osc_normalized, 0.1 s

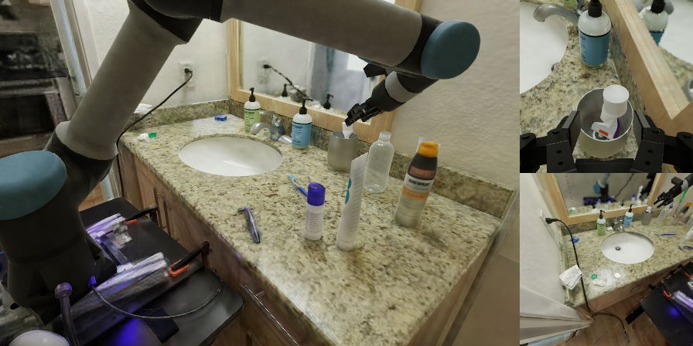R 651 -385 170, 48 57 -66, 82 -57 10, 50. Camera -158 -519 379, 78 43 -45, 49 -87 1

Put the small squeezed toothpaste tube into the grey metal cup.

[-0.045, -0.052, 0.061, 0.000, 0.000, 0.000, -0.64]
